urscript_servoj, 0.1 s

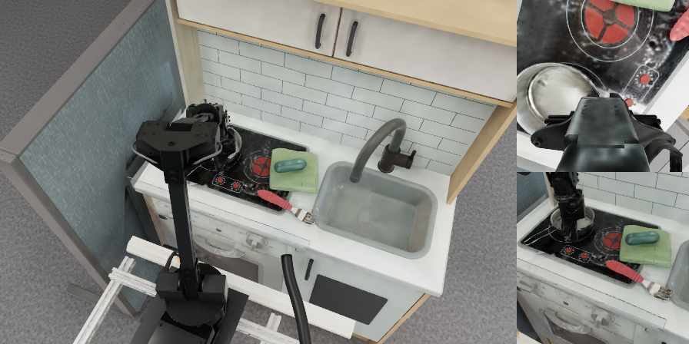R joints 20 19 23 1 49 78, 299 100 87, -1 0 -100, -87 -49 1, 15. Camera -183 -186 859, 52 21 -82, 38 -92 0
servoj([0.3437, 0.3259, 0.4026, 0.0141, 0.8555, 1.3610])
rq_move(178)

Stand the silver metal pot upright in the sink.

servoj([0.3440, 0.3156, 0.4077, 0.0132, 0.8482, 1.3622])
rq_move(191)
